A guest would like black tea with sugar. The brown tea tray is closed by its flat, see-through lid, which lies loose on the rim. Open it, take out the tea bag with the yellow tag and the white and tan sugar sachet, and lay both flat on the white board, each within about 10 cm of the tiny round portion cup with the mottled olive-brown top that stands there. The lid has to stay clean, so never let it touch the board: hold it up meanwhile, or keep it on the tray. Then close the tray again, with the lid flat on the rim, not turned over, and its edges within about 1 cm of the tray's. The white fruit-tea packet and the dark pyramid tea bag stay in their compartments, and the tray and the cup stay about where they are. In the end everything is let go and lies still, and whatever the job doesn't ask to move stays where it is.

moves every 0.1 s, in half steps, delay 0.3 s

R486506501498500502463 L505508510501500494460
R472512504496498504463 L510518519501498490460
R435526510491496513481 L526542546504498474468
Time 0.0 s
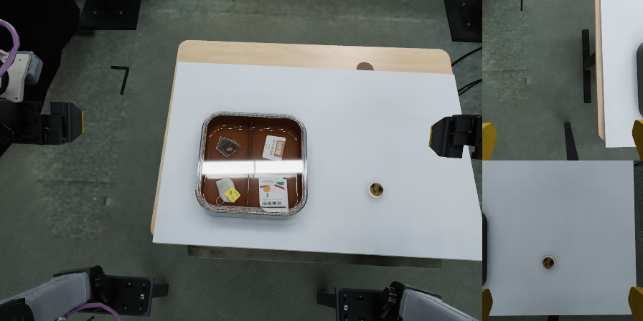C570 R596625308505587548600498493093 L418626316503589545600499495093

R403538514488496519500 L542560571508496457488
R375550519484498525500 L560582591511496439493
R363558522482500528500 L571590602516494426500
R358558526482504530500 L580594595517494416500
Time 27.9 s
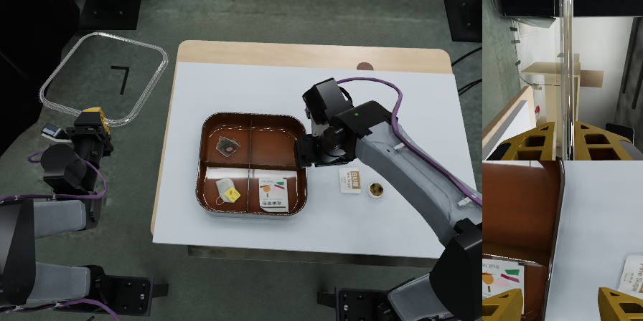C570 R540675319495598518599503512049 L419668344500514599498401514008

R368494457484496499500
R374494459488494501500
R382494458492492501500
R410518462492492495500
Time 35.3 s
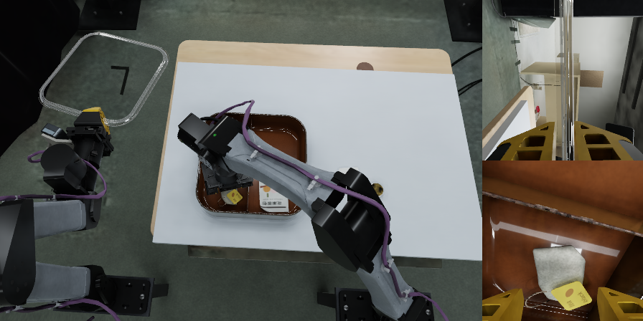C570 R494691306502600498597499522048 L419668344500513599498401513008

R500492504
R500490502
R500488502
R500488500
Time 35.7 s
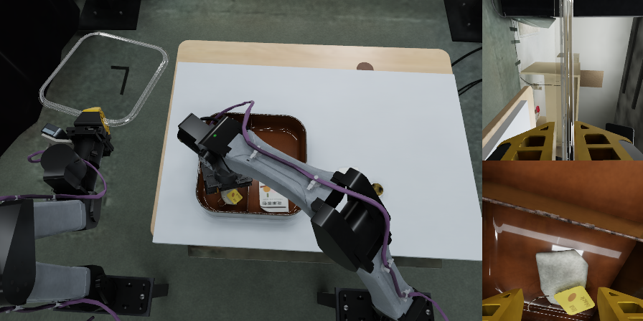C570 R494691307500600499598500522048 L419668344500513599498401513008

R500486500
R500486500
R498486502
R498486502
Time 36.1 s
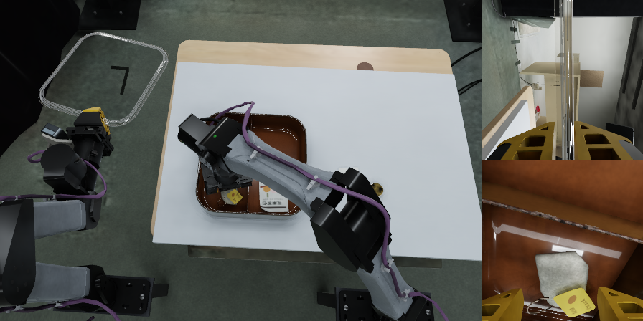C570 R494692307500600499598500522048 L419668344500513599498401513008

R498492500
hold
hold
hold
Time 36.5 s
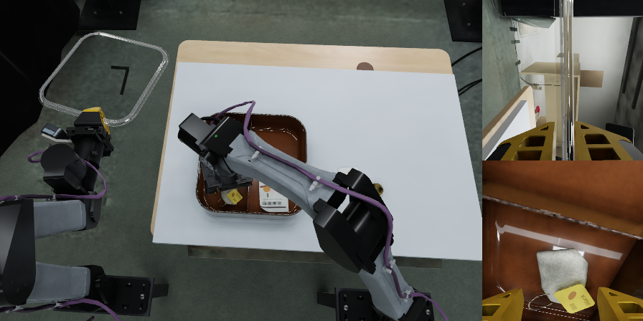C570 R494690307500600500598500522048 L419668344500513599498401513008

hold
R500508500498500498500
R500516500496500496500
R500524500496500494500
R500532500494498495500
R500540500493498493500
R500548498491498491500
R500554498491498491500
R502558498491498489500
R502552498491498491500
R500544498493498493500
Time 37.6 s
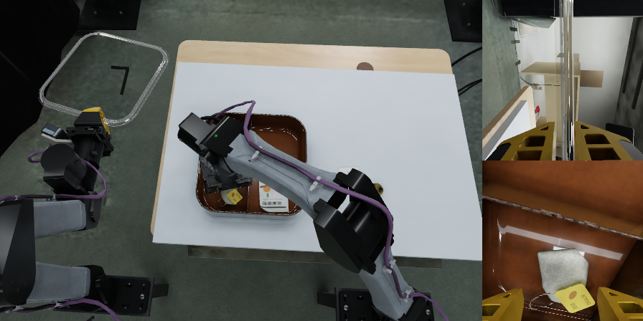C570 R493691307500600500598500522048 L419668344500513599498401513008

R500538500493498493495
R500536500493498493495
R500536500493498493500
R502538498493498493500
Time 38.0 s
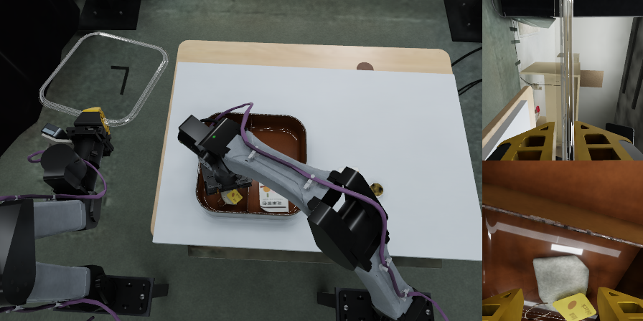C570 R494693307501600499598499522047 L419668344500513599498401513008

R505534494493498493489
R505522494496498494489
R502510496498498498494
R504510498
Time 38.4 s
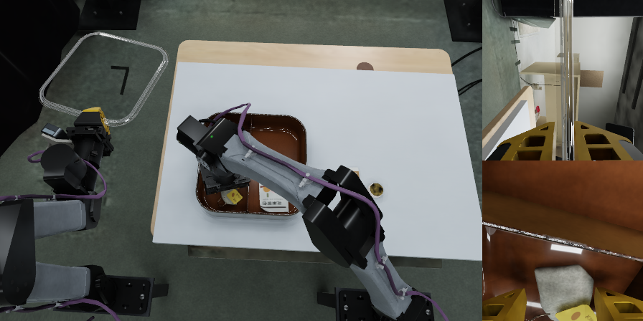C570 R493696307503600498598498522041 L419668344500513599498401513008

R504510498
R504508498
R502500496
R502490498500500500500
R502468498504500504500
R502446498507500509500
R502416500511500515500
R502384500516500521500
R498360502520500526500
R496346502524500528500
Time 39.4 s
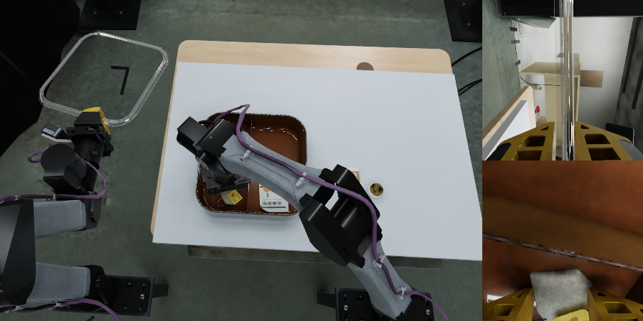C570 R494696307504600497598497522034 L419668344500513599498401513008

R500372498520500524500
R504402496513500517500
R508436495509500511500
R507452493505500508500
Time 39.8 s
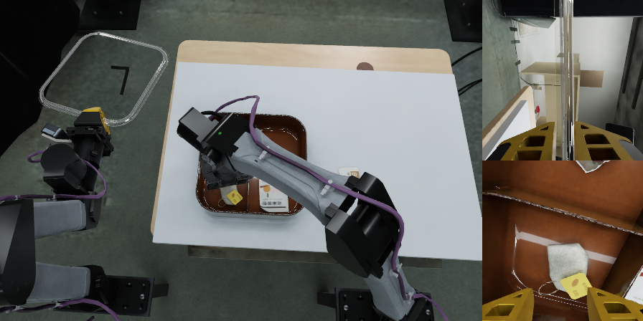C570 R493682308494600505597505522033 L419668344500513599498401513008

R506454496507500507500
R506454496507500507500
R504454496507500509500
R504454496507500509500
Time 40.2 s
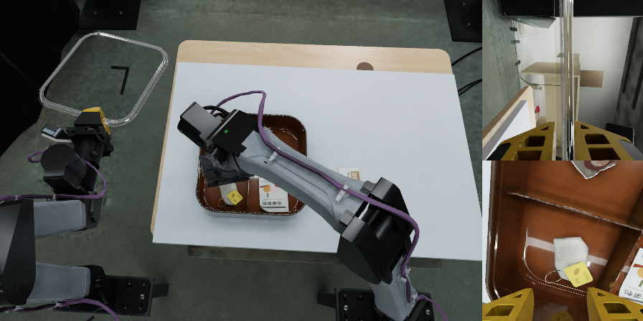C570 R493678308492599507597507522033 L419668344500513599498401513008

R504456498507500507500
R500462500507500507500
R500478500
R500494500
hold
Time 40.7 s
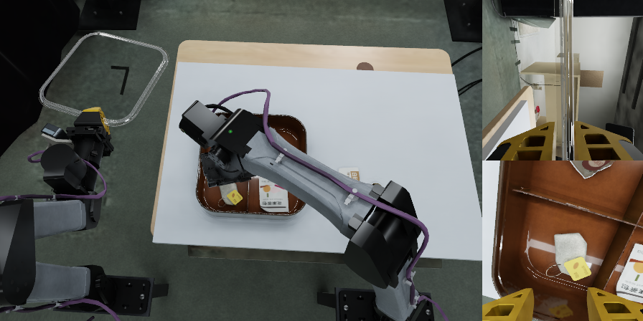C570 R493674307489599509597508522033 L419668344500513599498401513008

R502506500
R500504500
hold
hold
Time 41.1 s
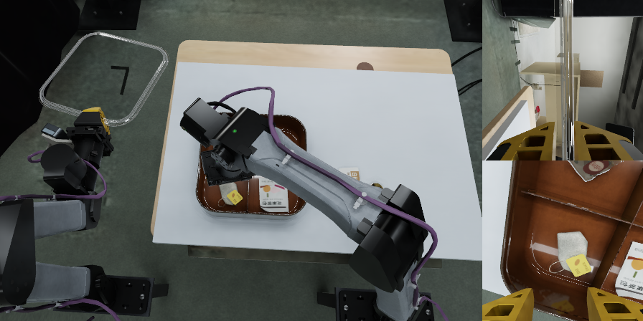C570 R493672307488599510597510522033 L419668344500513599498401513008

hold
R498514502498500498488
R500528500496500496488
R500560500491500491494
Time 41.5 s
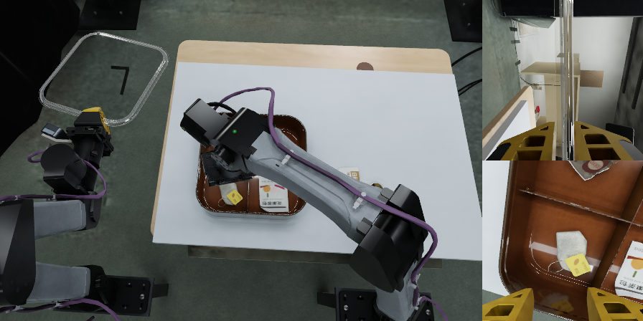C570 R494672307488599510597509522033 L419668344500513599498401513008

R500590498489500485500
R498608498487500483500
R500620498484500481500
R498608502487500483500
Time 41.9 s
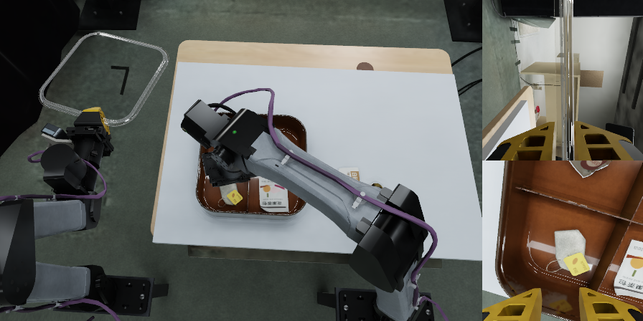C570 R494674307489599509597508522022 L419668344500513599498401513008

R494590504489500487500
R494572504491500491500
R492560505493500493500
R491548507496500494500
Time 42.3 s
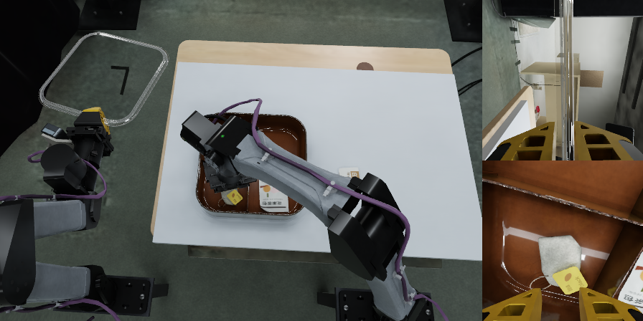C570 R495687306498600502598502522022 L419668344500513599498401513008

R489544507
R489538509
R489530509
R489528509
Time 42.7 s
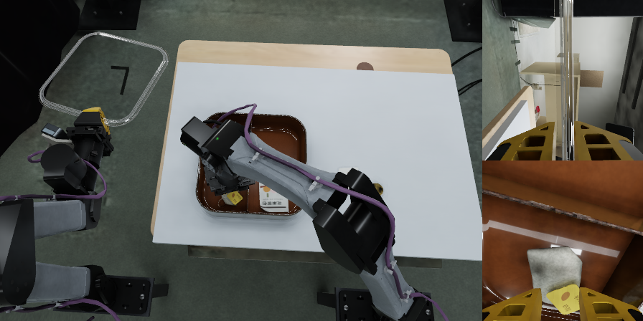C570 R495693306502600499598498522022 L419668344500513599498401513008

R489526509
R491526509
R491526509
R492524505
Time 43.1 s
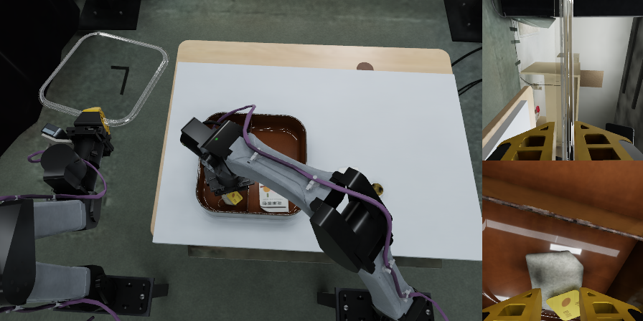C570 R495694306502600499598498522022 L419668344500513599498401513008

R494514503
R496506502
R498506502
R500504500
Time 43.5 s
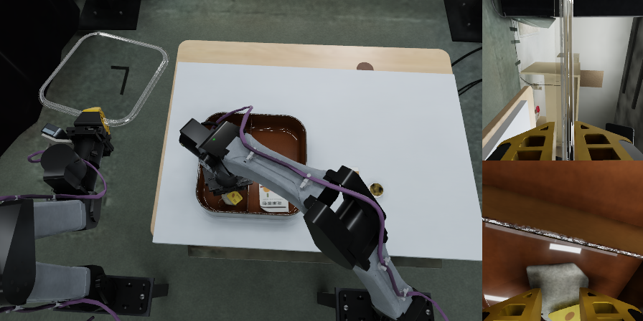C570 R494696307502600498598498522022 L419668344500513599498401513008

R500504500
R500504500
R500504500
R500504500
R500504500
R500504500
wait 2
R502506500
R502506500
R500506498498504498500
R500506498498508498500
R496506498498516498500
R494506499498526498500
R492506499498532498500
